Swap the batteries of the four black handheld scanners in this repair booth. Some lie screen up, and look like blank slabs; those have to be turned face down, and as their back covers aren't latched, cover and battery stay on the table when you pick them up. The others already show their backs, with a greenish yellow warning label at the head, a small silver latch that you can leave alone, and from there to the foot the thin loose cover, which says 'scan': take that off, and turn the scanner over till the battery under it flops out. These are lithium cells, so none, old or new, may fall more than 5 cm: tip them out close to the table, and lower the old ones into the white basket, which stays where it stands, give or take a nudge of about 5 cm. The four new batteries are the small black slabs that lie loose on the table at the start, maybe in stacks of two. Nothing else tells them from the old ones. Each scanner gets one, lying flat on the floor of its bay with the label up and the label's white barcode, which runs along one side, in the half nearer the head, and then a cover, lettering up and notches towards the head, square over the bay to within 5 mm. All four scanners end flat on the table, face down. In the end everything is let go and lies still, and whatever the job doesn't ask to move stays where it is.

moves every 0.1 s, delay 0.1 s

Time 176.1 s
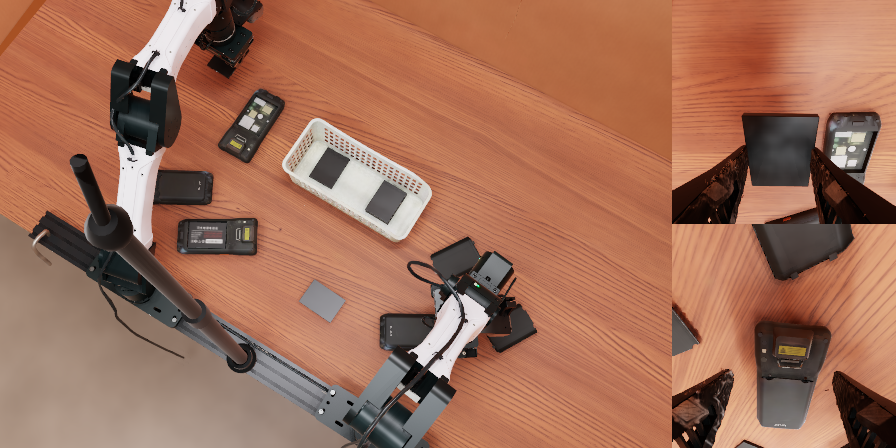C574 R553839301500600501508501400078 L448829432500600503584501445052

R543502502501477497500 L524448482506498497500
R541501503501477497500 L525451481506498497500
R535501502501478498500 L526465474504497497500
R531501502500480498500 L526476469502497498500
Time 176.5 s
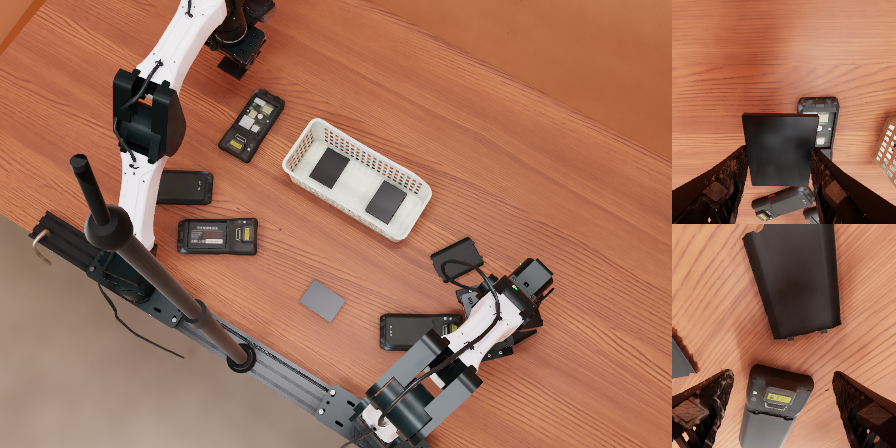C574 R566840300500600501526501403078 L455819425501600503584501446052

R521501502500485498500 L516485474501497499500
R518500502501488498500 L518491474500497499500
R518500502501489498500 L521493472500497499500
R520500502501491498500 L527491469501497498500
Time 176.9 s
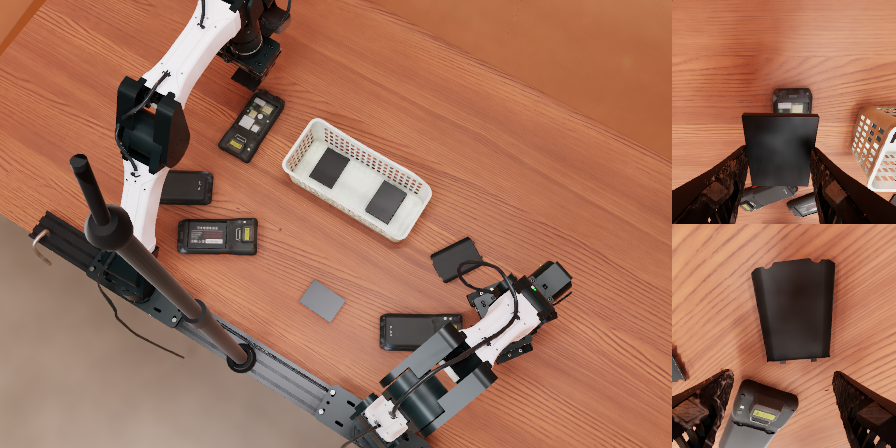C574 R572841300500600501539501408078 L462817417501600502584500446052

R518501502500491498500 L531488466502498497500
R514502502500493498500 L530488467503498497500
R512502502500494498500 L528489467502497497500
R505508498499496500500 L528490467502497498500
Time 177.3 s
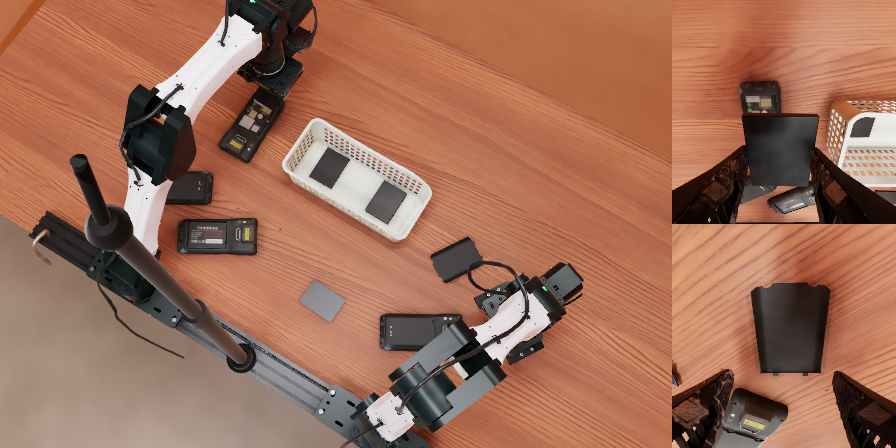C574 R576841300500600501545501411078 L473817407501600502584500446052

R499513494499497501500 L528491467501497498500
R498513494 L528493467501497497500
R496513493 L527495468501497497500
R496511494 L525503469501497498500
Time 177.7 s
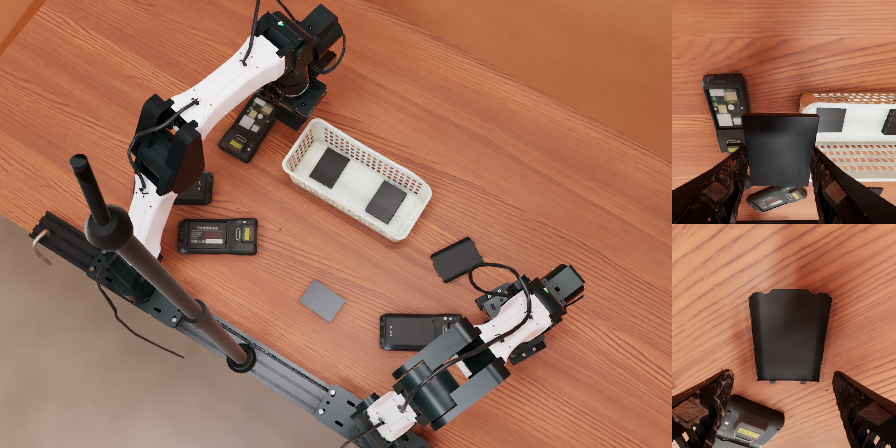C574 R577843300500600502548501412078 L483817397501600501584500445052

R496509495 L524510471500497499500
R497508495 L515509477
R497507495 L513515479498497501500
R497507495 L514523478497497502500
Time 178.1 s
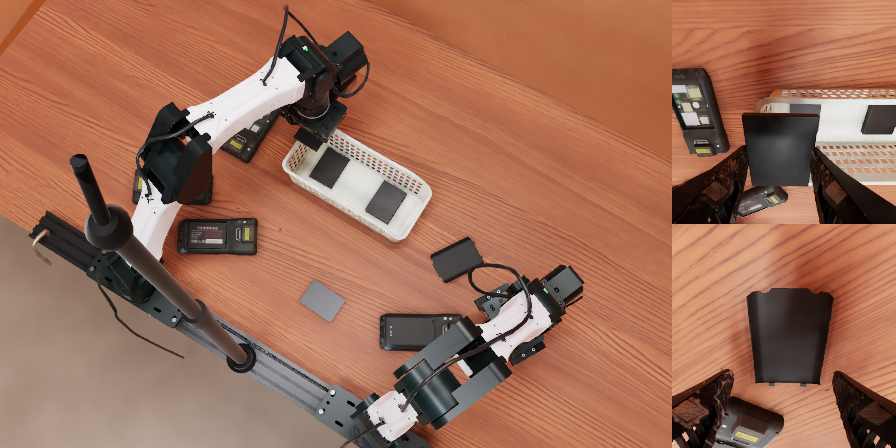C574 R577844300500600501548501412078 L491820389502600502584499446052

R496507495 L513525479497498503500
R497506496 L512531478497499503500
R498503497 L510532480497498503500
L504532485497498503500
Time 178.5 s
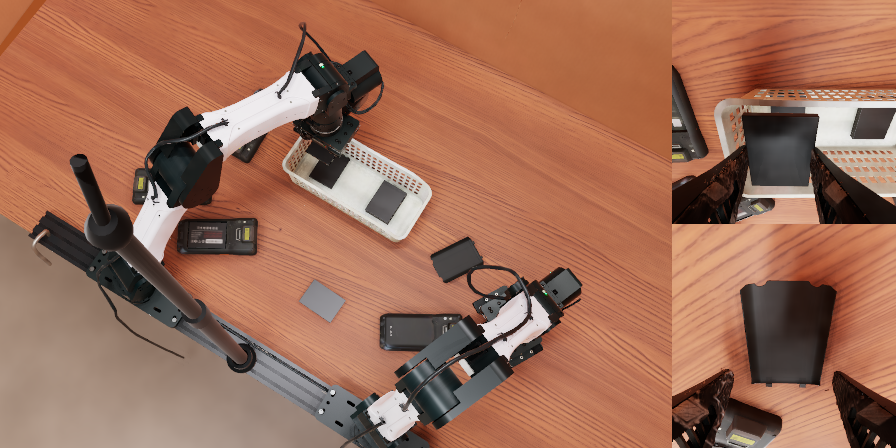C574 R576845299499600501548501412078 L497826385502600502584499446052

L500533489497498503500
L496531493497499503500
L494535492497499504500
L491538490496500505500
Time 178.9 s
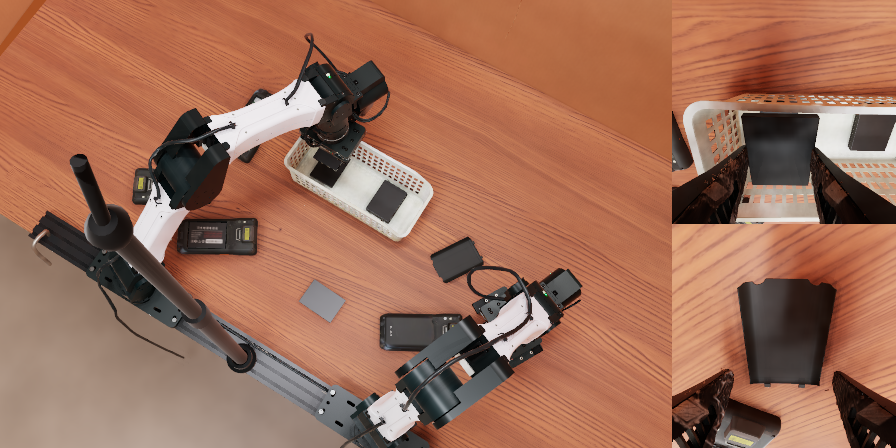C574 R576846299499600500548501412078 L500830384504600503585498447052

L491535489495500505500
L494522492497500503500
L497515494
L496516494
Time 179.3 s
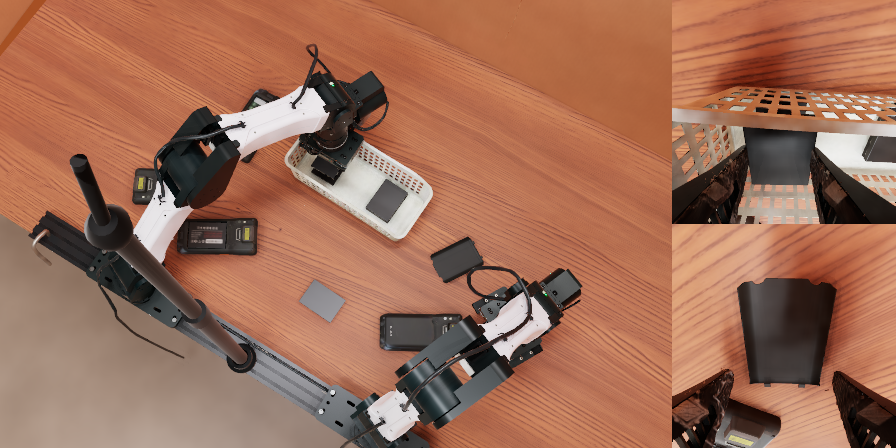C574 R576846299499600500548501412078 L498838383501600501585500447052

L495518493
L494519492498500502500
L494518492498500502500
L495514493498500502500
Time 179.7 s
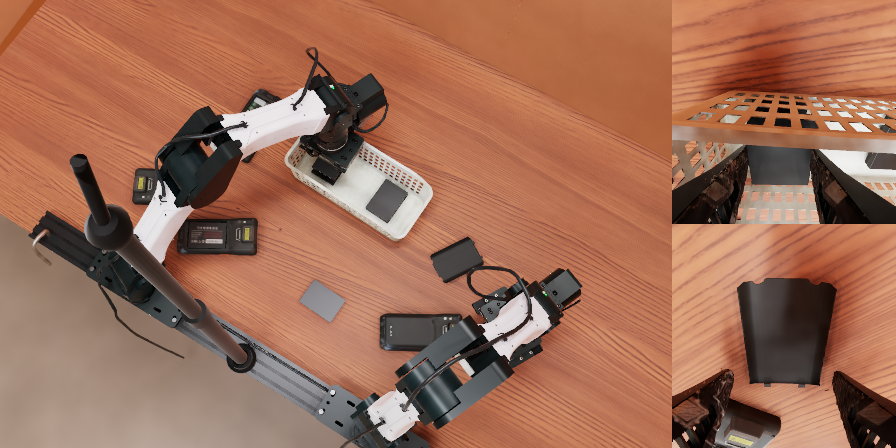C574 R576846299499600500548501412078 L499840383502600502585500447052

L495511493498500502500
L496510493498500502500
L496510493498500502500
L496510493498500502500
L496510493498500502500
L496508494
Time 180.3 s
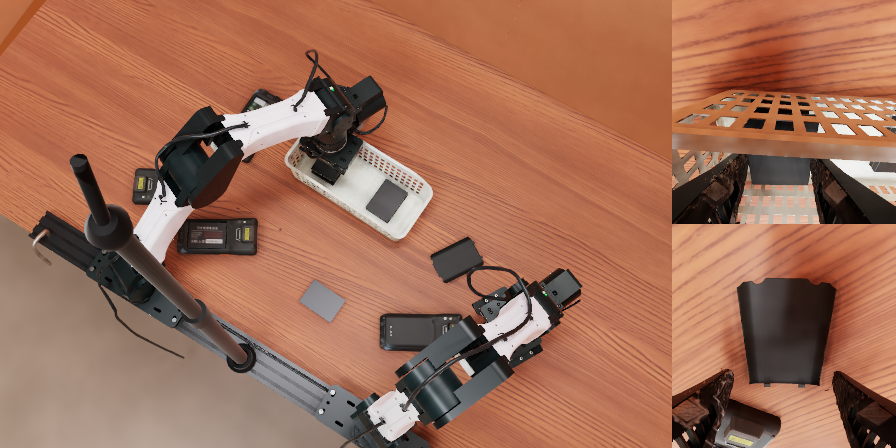C574 R576846299499600500548501412078 L498842383501600501585500447052

L498505496
L499502498
hold
hold
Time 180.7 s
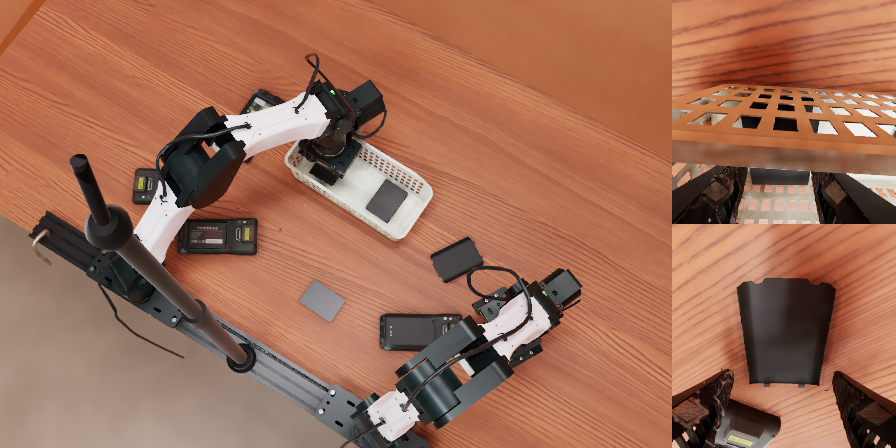C574 R576846299499600500548501412078 L497844382499600500585501447052

hold
L501500500499500500514
L501500500499500500507
hold
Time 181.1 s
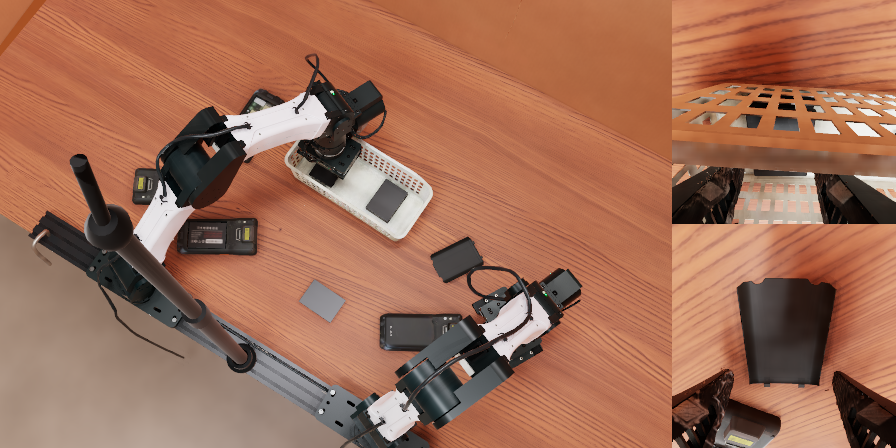C574 R576846299499600500548501412078 L497844381499600500585501447059

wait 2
L501498501
L502498502
R501503500 L502498502
R501506500 L502497502
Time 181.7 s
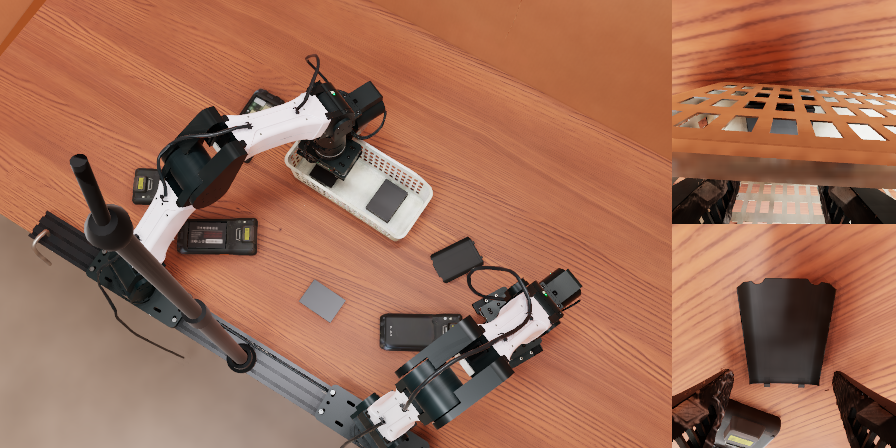C574 R576846299499600500548501412078 L497844381499600499585500447059

R500509500 L501498502
R498508499
R498509498
R498511498498501502500
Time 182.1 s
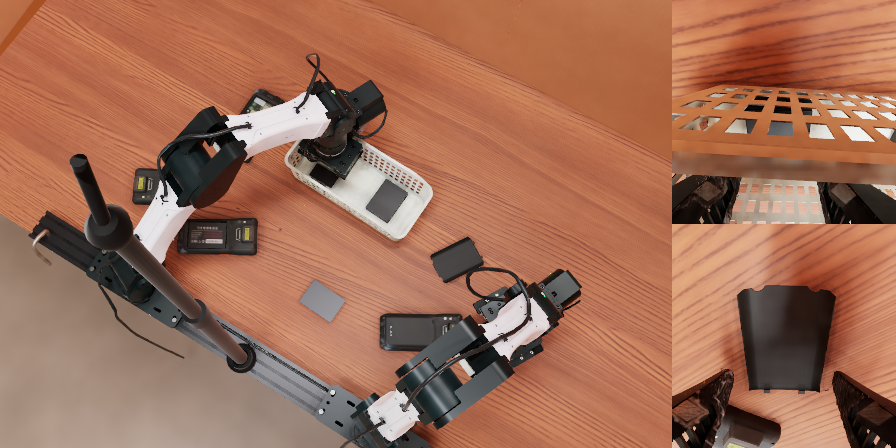C574 R577847299501600502548501412078 L498844381500600499585500447059

R498511498
R497509498498501502500
R497507498
R497506498
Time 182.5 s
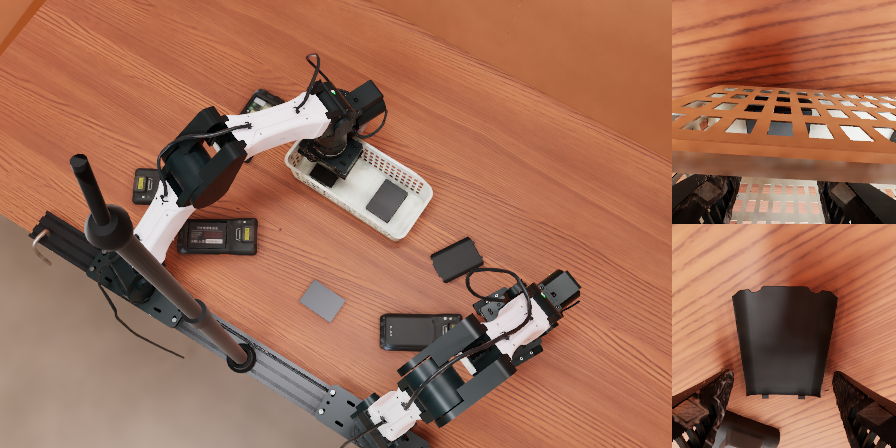C574 R577848299501600501548501412078 L498844381500600499585500447059

R497505499
R498505499
R498505499
R499503500
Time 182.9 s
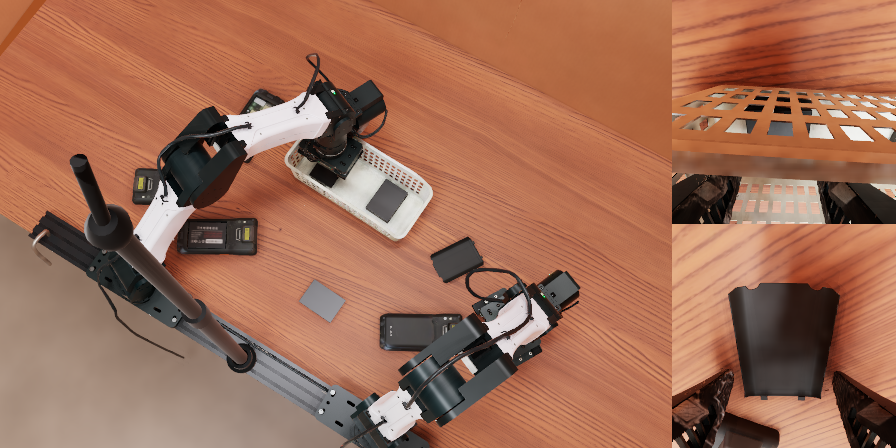C574 R576849299500600500548501412078 L498844381500600499585500447059

hold
hold
hold
R500500500500500500474
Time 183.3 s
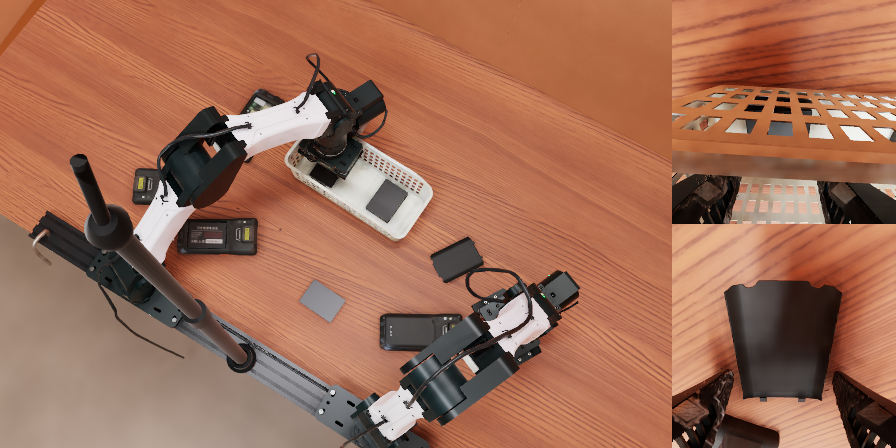C574 R576849299499600500548500412078 L498844381500600499585500447059

R500500500500500500474
R500500500500500500488
R500500500500500500493
R500500500500500500493
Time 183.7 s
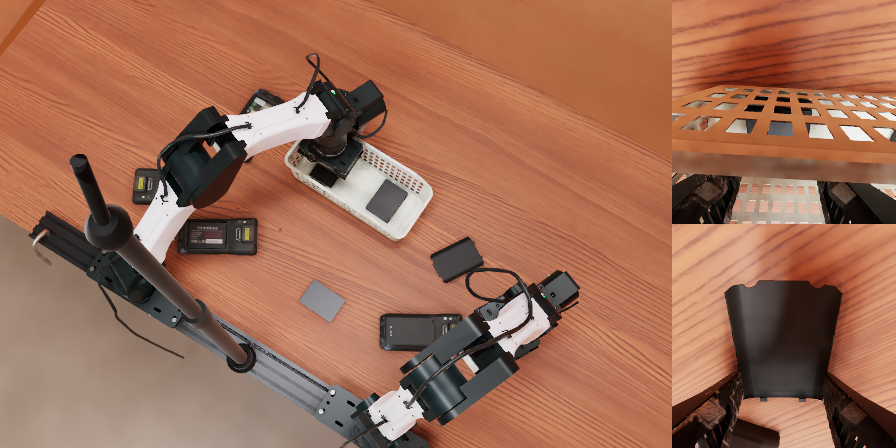C574 R576849299499600500548500412059 L498844381500600499585500447059

R500500500500500500494
R500484504503500498504 L505475503503500496500
R501469507506501496490 L510451507506500492500
R491461512514502494490 L511437508506500491500
R484457518521502493504 L509428507507500491500
R473465521526502495500 L506434504506499490500
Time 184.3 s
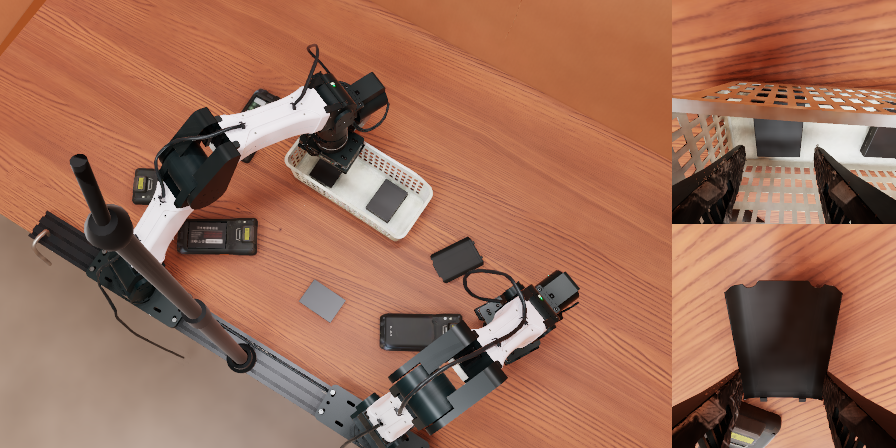C574 R575843299503600505546503411059 L499835382501600500585499447059

R467472525527500498500 L503445500504498489500
R462479527528499500500 L497465492500496486520
R462482528529497501500 L494480486498495482520
R460485527529496502500 L490486482496494479510
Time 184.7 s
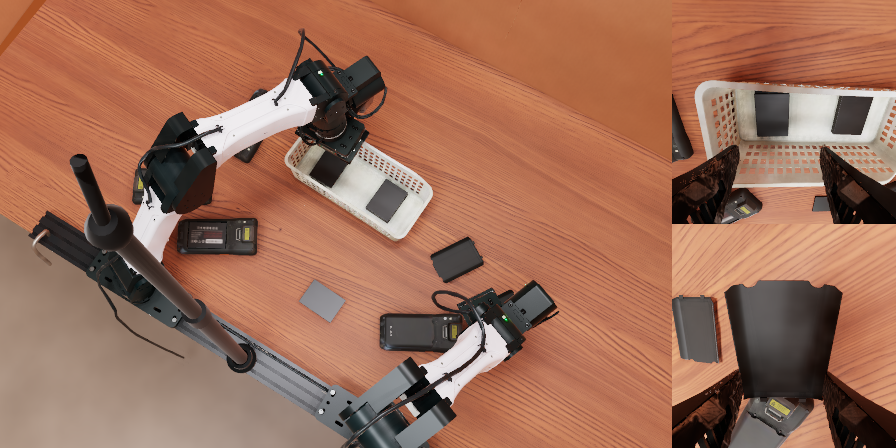C574 R567836304511595530545522414059 L500822382512599503585491447074

R459487527529494503500 L489487481494494478500
R459484526528492504500 L492485481494495476500
R458480525528491505500 L494484480494495475500
R458476525527489505500 L494484479494497475500
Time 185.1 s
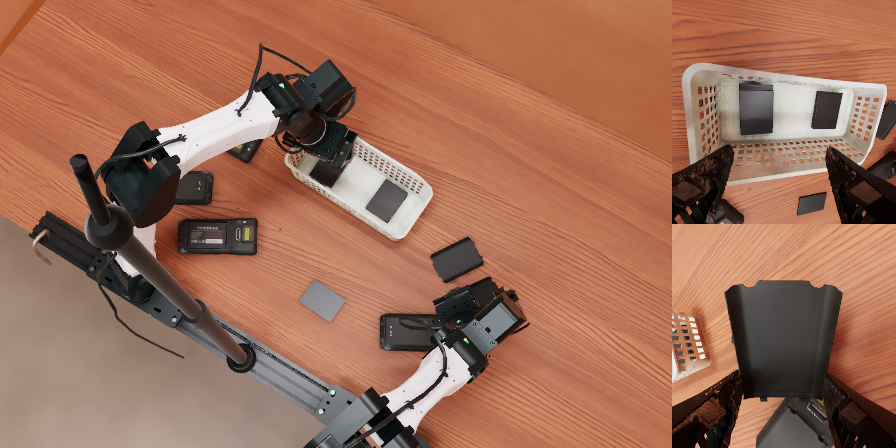C574 R557834311511583555549544425059 L499819378536593503582470452079

R457475525527487505500 L493485478494498476500
R457475523526485506500 L493485478494499476500
R457476521525484506500 L493486477494500476500
R459477523523482507500 L493486477494502475500
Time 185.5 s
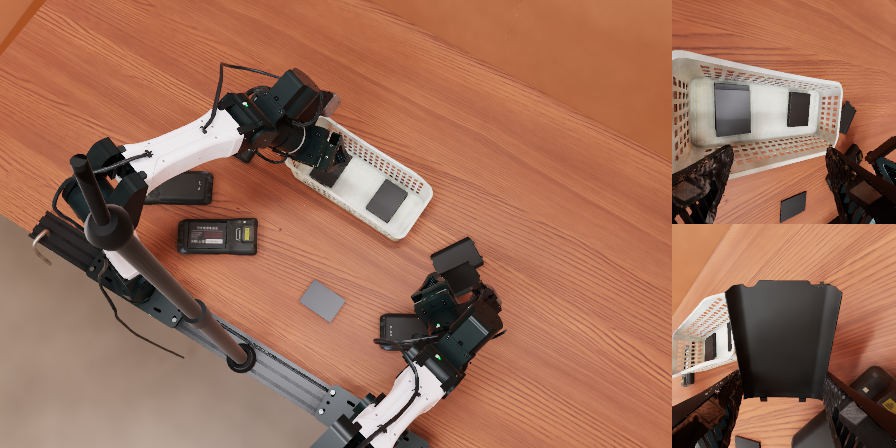C574 R546828318504565576556562445059 L498815374560580503572448454079

R461480525521481508500 L492486476495503475500
R464481528519479508500 L492486475495505476500
R464483528517478509500 L492486474496507476500
R463483524516477508500 L492486474497509477500
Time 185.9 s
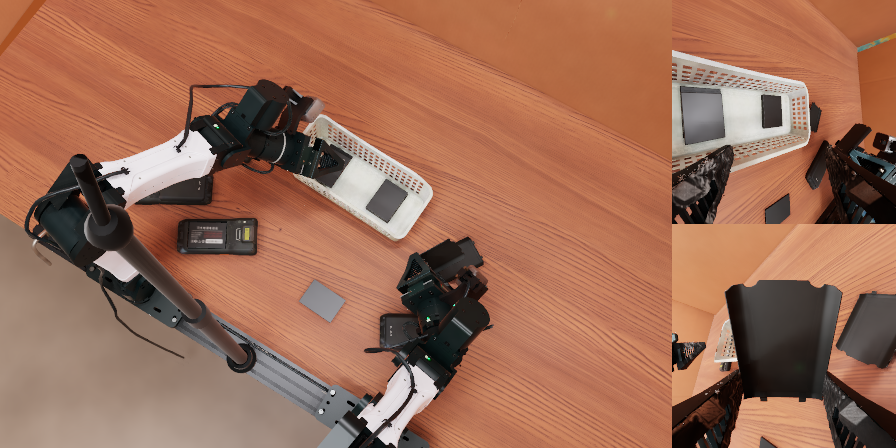C574 R539821328489545589562573471059 L498811370580560501554430453079

R460482520516476508500 L490488473497510478500
R457482515515475507500 L490487472498512478500
R455484510513474507500 L490487472498513479500
R453485504512473507500 L490492472498514481500
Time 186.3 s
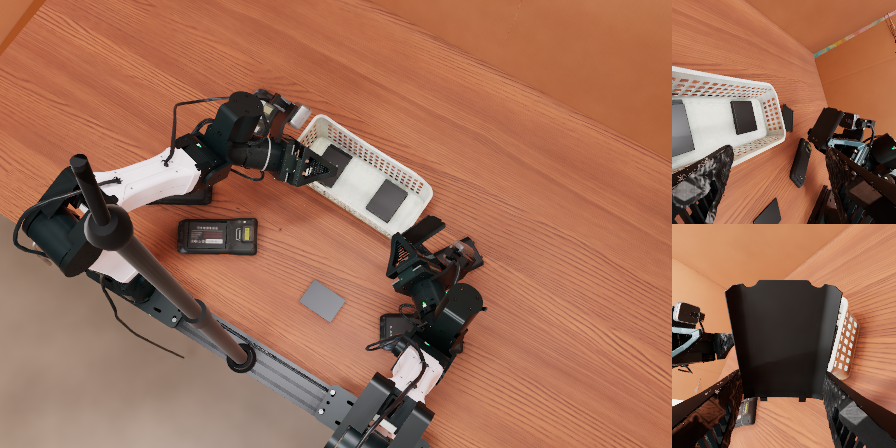C574 R530816337469526591563578499059 L497806366592538495529421447079

R452484500511472506500 L490498472498515483500
R451485494510472505500 L489500471499517485500
R452484491510472504500 L488502471499518487500
R458482496510474502500 L488498471501520488500
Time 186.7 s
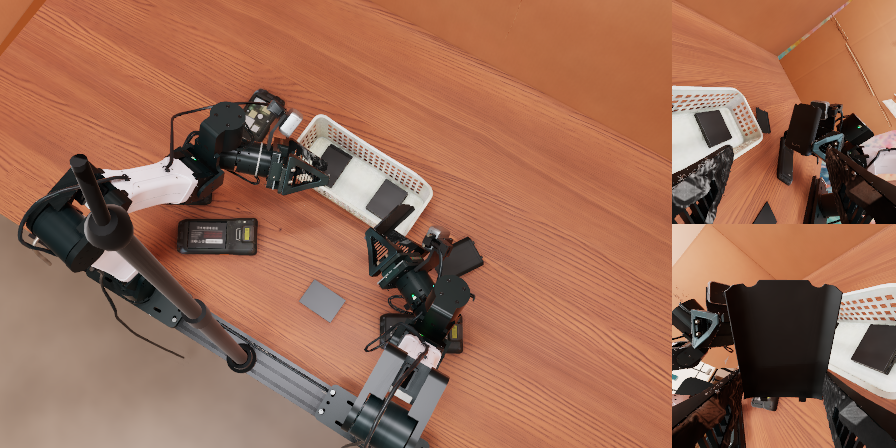C574 R517811339447512584558577525059 L496802361597516483503421439079

R464481502509475501500 L488497472502520488500
R472480506509478500500 L490493475505520489500
R477480507510480499500 L491492478505520491500
R483486503506485500500 L492494484503515495500
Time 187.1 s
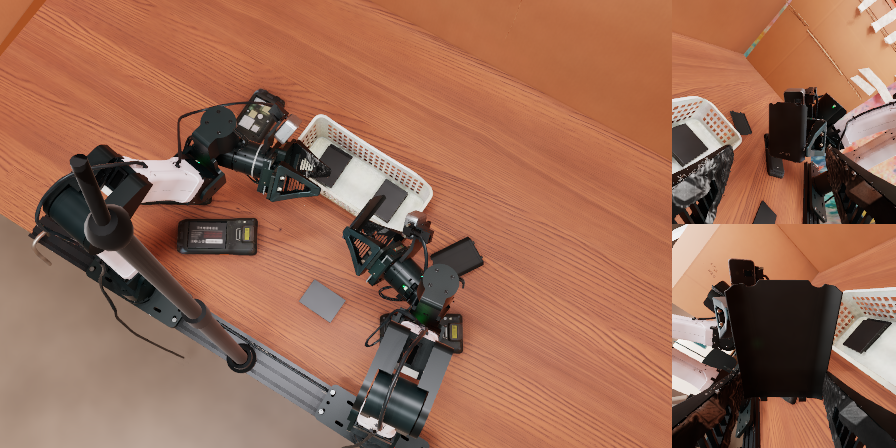C574 R508807340430505571550575544059 L495798355594502466478429433079

R485489502504487500500 L496496487501511498500
R486488502505488499500 L500496490501508498500
R486487503506488498500 L504497491501507498500
R486488503507488498500 L505498492500506499500
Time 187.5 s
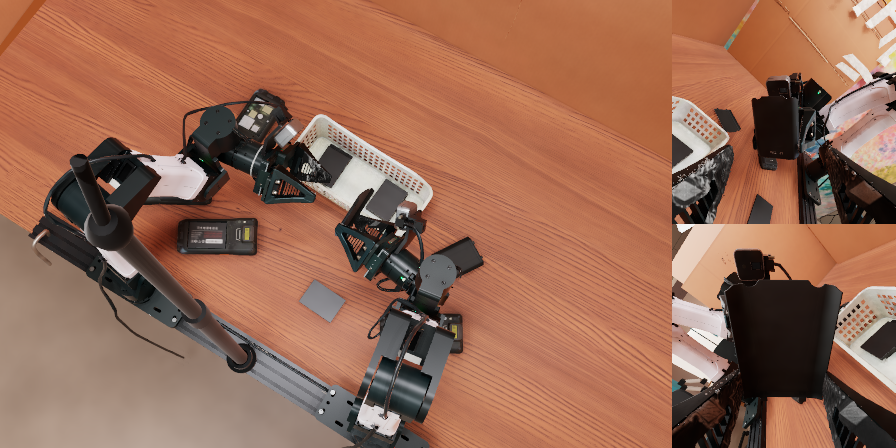C574 R504805341423502564544574551059 L495797353590500457468431435079

R487488503507489498500 L506498491500505500500
R487490503505489499500 L506497491501505499500
R489492501504490499500 L504500491500504500500
R490494498503491499500 L501503491499503501500
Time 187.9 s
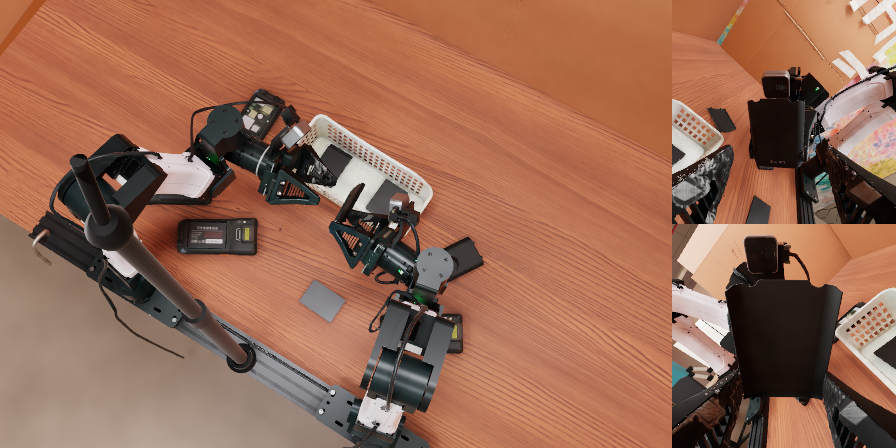C574 R501804342418500558540572557059 L497797351588500453466431436079

R491496496502492499500 L500504490499503501500
R491496497502493499500 L499505491
R493496498502495499500 L498504492
R494495499502495499500 L498503494
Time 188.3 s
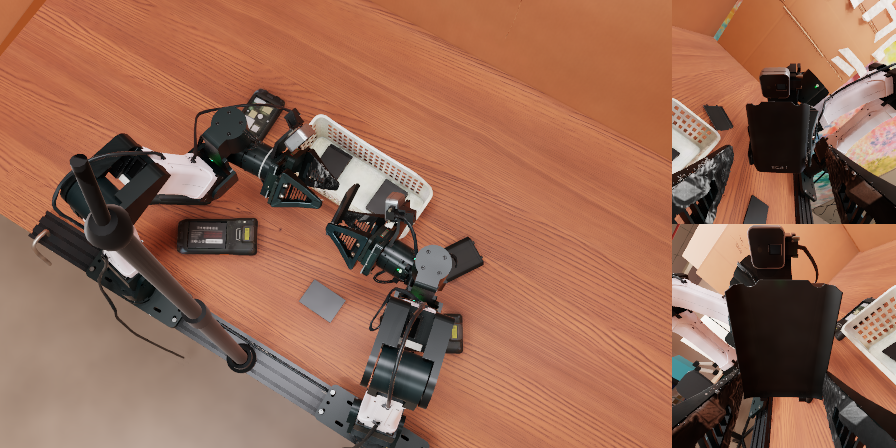C574 R500804341416500554538572558059 L498798350587500451465430438079

R495495500502496499500 L498502494
R495495500503496499500 L498502494
R495494500503496499500 L498502494
R497495500503497499500 L498502494
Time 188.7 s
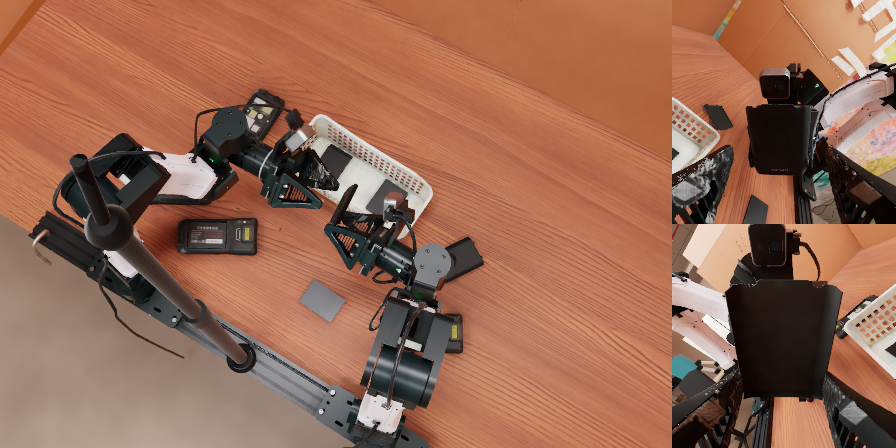C574 R499804341415500553537572558059 L498798350587500451465430438079

R498496500502498499500 L497502496
R499498500 L497503497
R499498500 L498501498
hold
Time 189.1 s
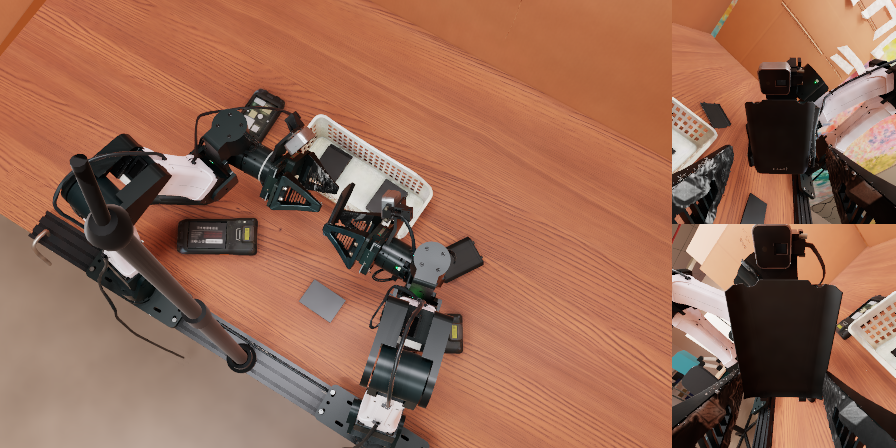C574 R499803341414500551536572560059 L497798348587500450465430438079

hold
hold
hold
R500498500
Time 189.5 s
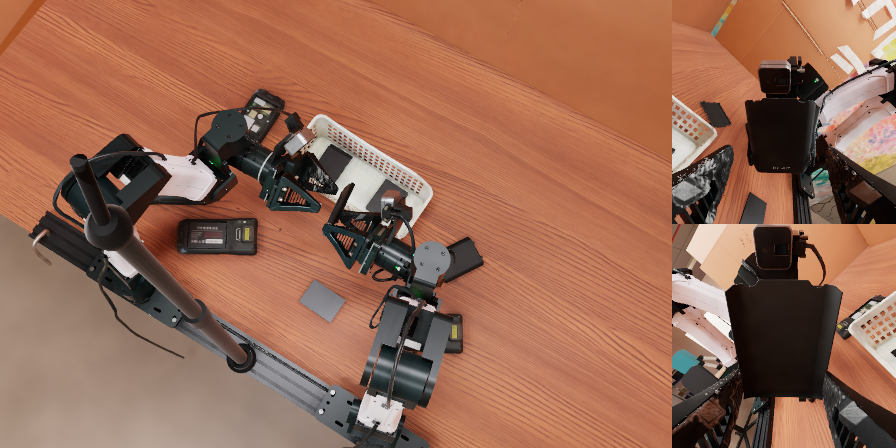C574 R498804341414500551536571560059 L497798348587500450465429439079

R500498500
R500498500
hold
hold
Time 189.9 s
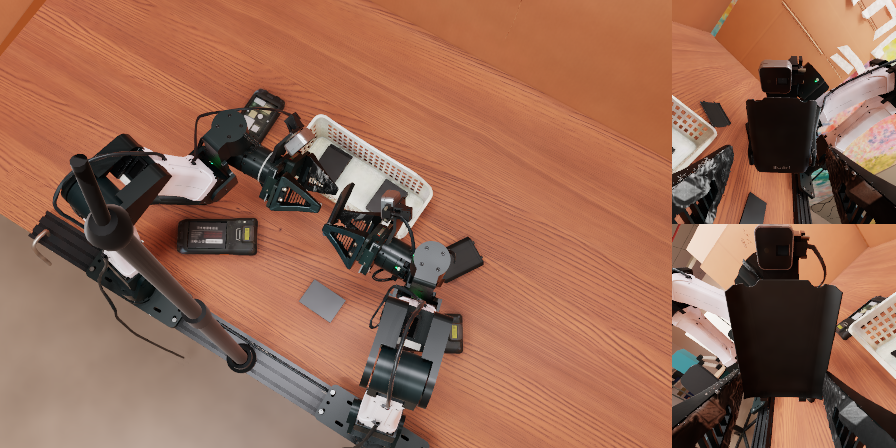C574 R498803341414500551536571560059 L497799348587500450465429439079

hold
L503499497
L506500495
L507500496
L507499498
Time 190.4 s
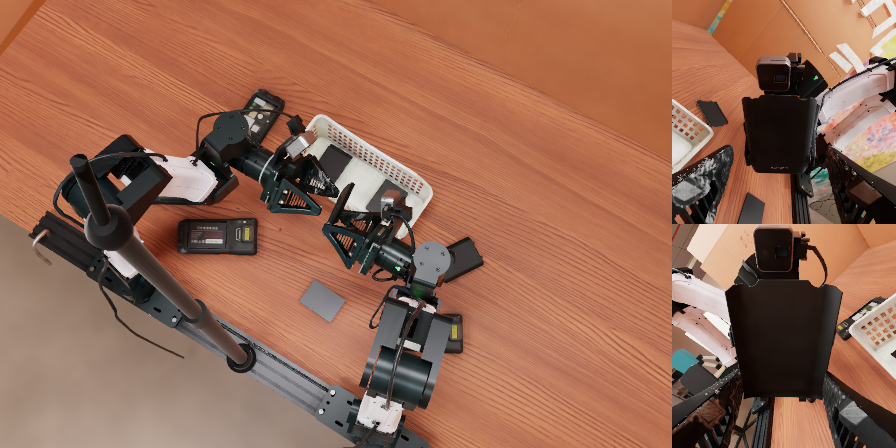C574 R498803341414500551536571561059 L498799346586500448464429439079

L509499500
L509499500
L510500500500497499500
L510501500499497500500
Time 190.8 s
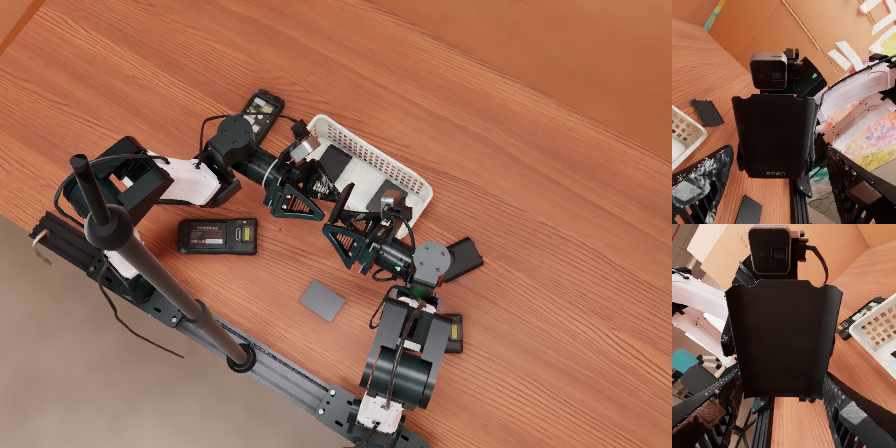C574 R498803341414500551536571561059 L499798344585500447463430439079

L508503502498497501500
L506505504497497502500
L505505505497497502500
L505506505497497502500
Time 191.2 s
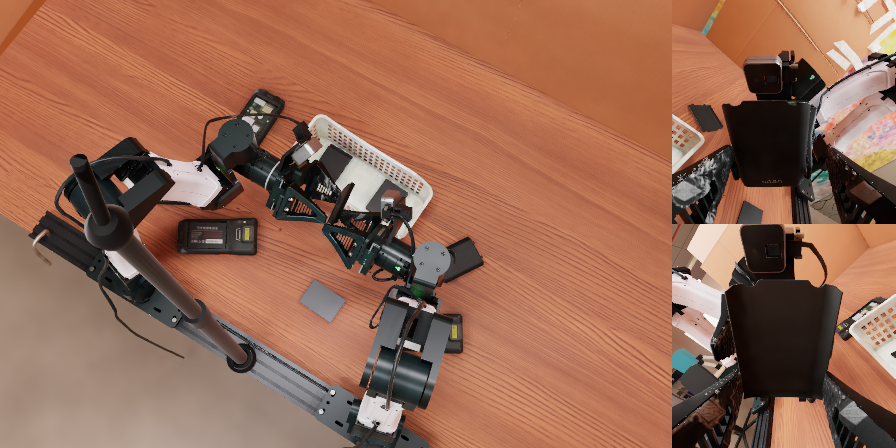C574 R498803341414500551536571561059 L500797344585499448462431438079

L505506505497497502500
L504506504497497502500
L503505504498498502500
L502503502
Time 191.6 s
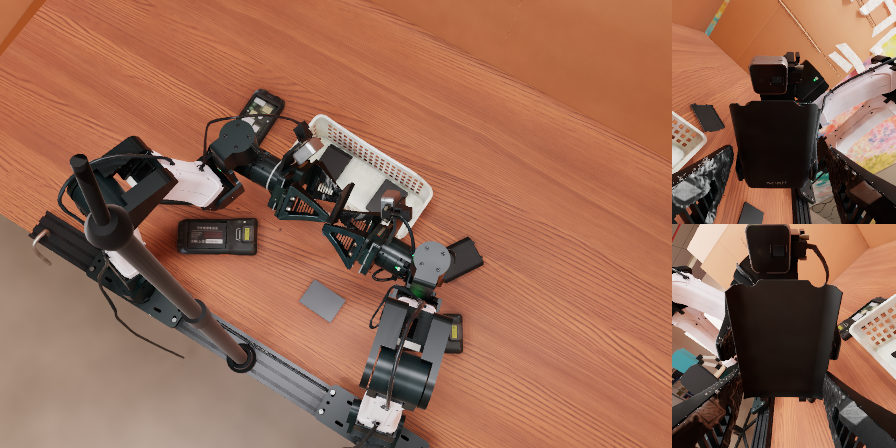C574 R498803341414500551536571561059 L501798344586499449463430439079

L501502501
hold
hold
hold
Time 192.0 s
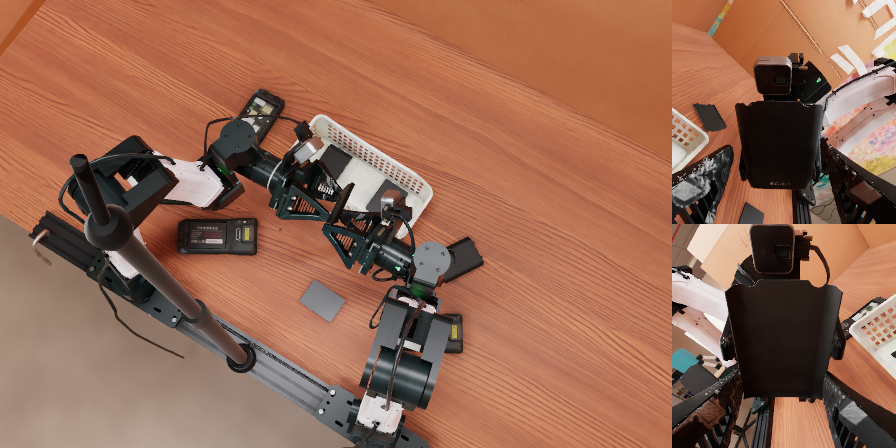C574 R498803341414500551536571561059 L501799345587500450464429439079

hold
L500499500500500500473
L500499500500500500473
L500499500501500499488
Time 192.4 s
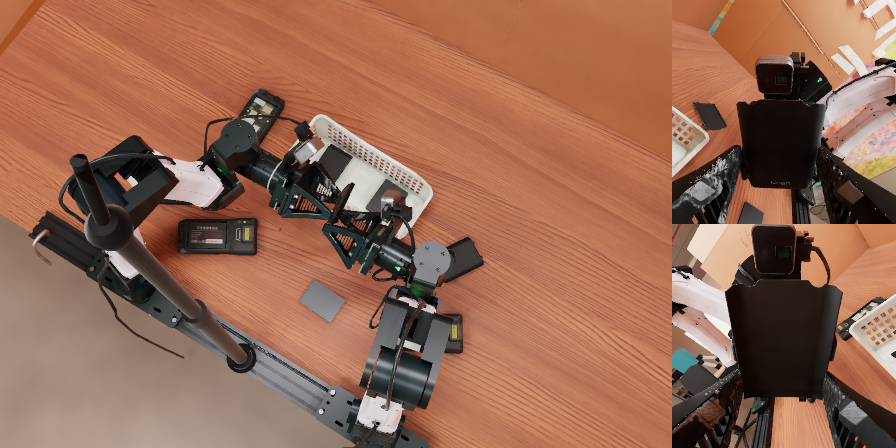C574 R498803341414500551536571561059 L501799345587500450465429439062

L500499500501500499494
L500499500501500500493
L500499500501500500493
hold
L501498500501500499504
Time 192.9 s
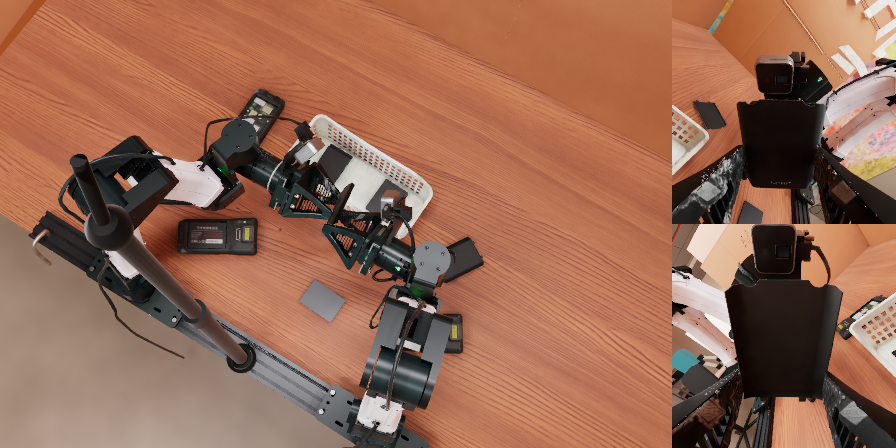C574 R498803341414500551536571560059 L501799345587500450465428440059

L501498500
L500498501501500499490
L501498501
L501498500501500499504
hold
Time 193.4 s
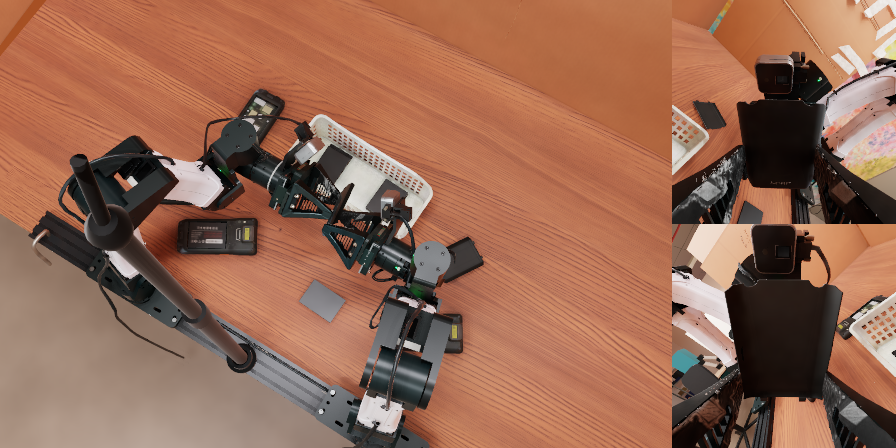C574 R498803341414500551536571560059 L501799345587500450465428440059

hold
hold
R500500500500500500523
R500500500500500500523
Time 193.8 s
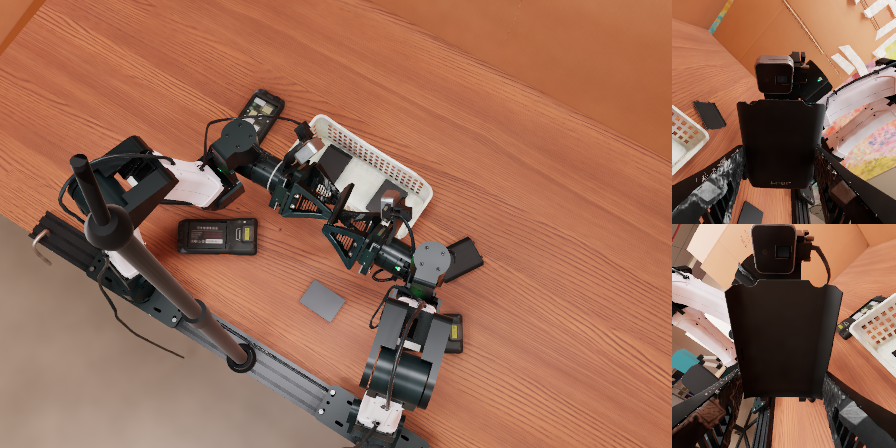C574 R498803341414500551536571561064 L501799345587500450465429439059

R500500500500500500513
L500498501
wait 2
R506498497
R512496493501500500500
R517496490 L494494503501500499500
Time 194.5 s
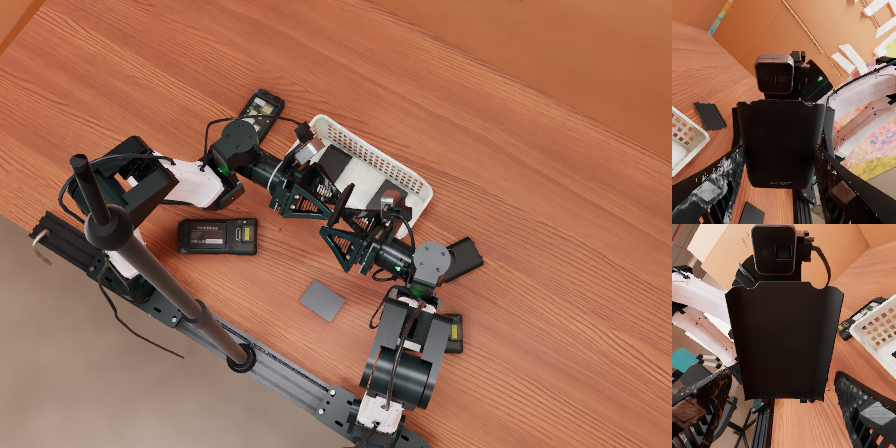C574 R499803341414500551536570561081 L501799344587500450465429439059

R520497487 L488489505502500497500
R511504486498505499491 L482495504503495499500
R502510486497510499491 L476505502503489502500
R495518486498516494495 L470518498504484507500
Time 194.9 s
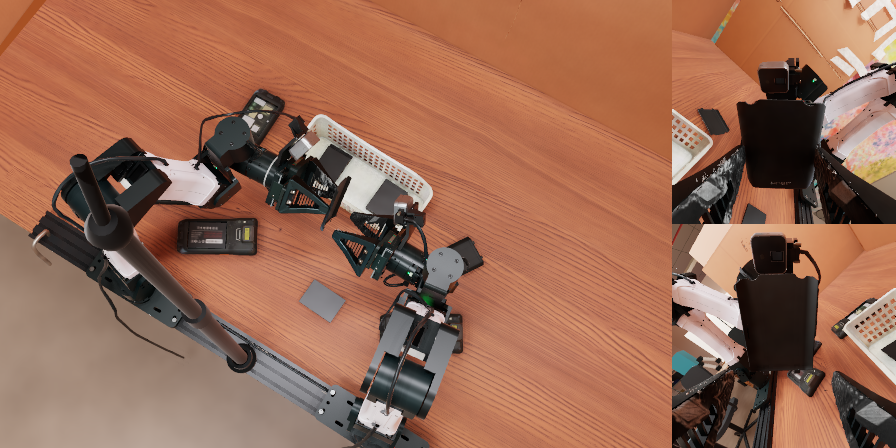C574 R503802337415500553537571560075 L499797346588500453466431436059

R497526491495520491500 L469525500506480509500
R497528495495520485500 L469525504511478509500
R499527498496518480500 L470525506514478511500
R501522501497515476500 L470527507515480514500
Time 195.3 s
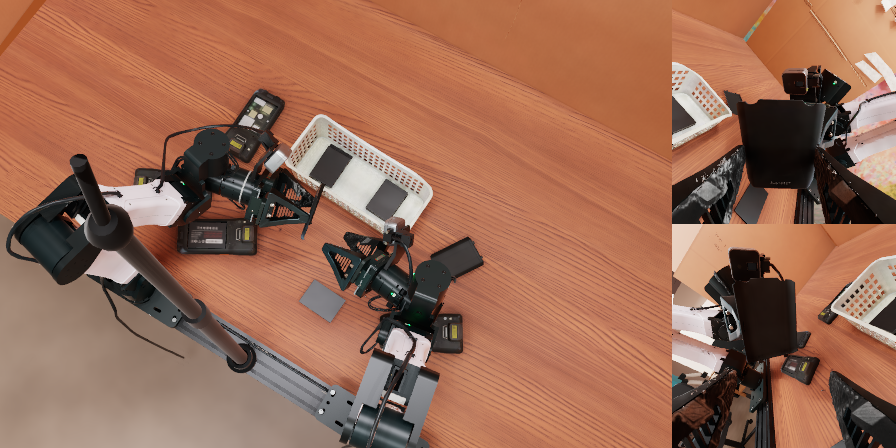C574 R500808333424512563548575544072 L489803345594512470487428432059

R502517502498512474500 L470527507517482515500
R503515503498507472500 L472520510519485516500
R504513505498504471500 L473515513521487517500
R504513505498501471500 L474513513521490518500
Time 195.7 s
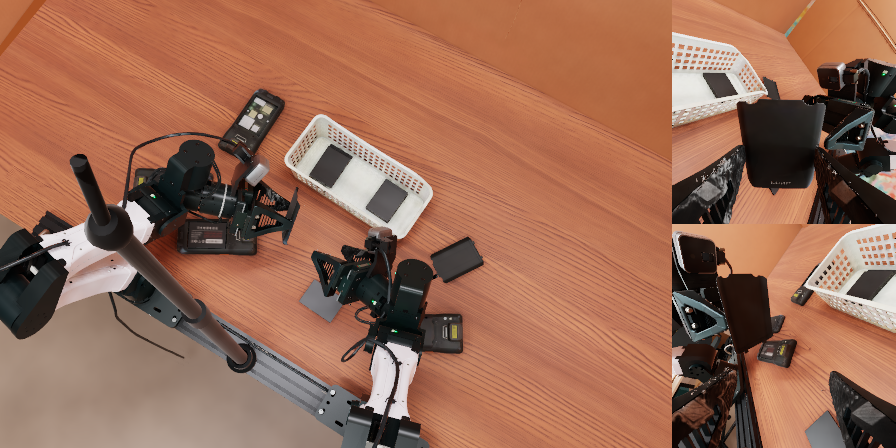C574 R497816330434535566567568531072 L479810344593534488514435425059

R503514503498498472500 L476510514522493518500
R503517502496496473500 L476512513520496520500
R503519501494494474500 L475515512519498521500
R503519501493492475500 L475517511517501522500
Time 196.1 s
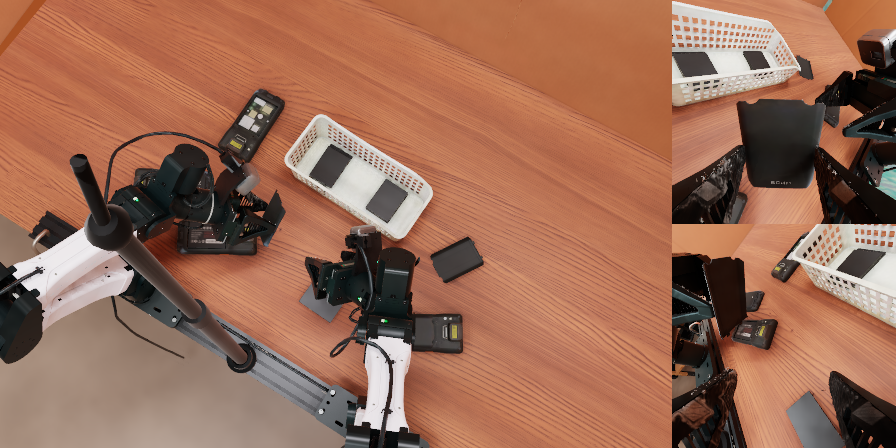C574 R495821329442557559580552529072 L470816345583555500532452418059

R503519500493490475500 L475518509515503523500
R503517500494489476500 L475518508514506524500
R502516499495488477500 L476518508513508524500
R502516499495487478500 L476518507512510523500
